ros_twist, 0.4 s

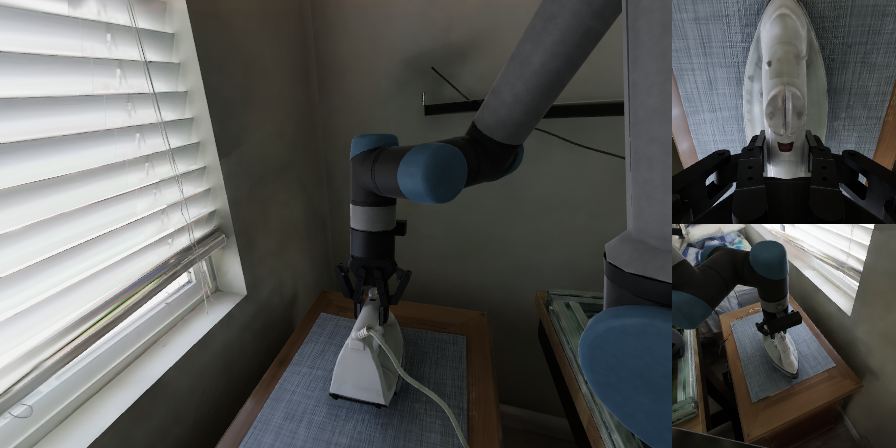R 389 -117 136, 0 20 -98, -100 2 0, 30. Camera 269 344 500, 33 -87 -37, -94 -32 -8

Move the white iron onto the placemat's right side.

twist: {linear: {x: 0.000, y: 0.001, z: -0.040}, angular: {x: 0.00, y: 0.00, z: 0.00}}
gripper: {position: 0.000}
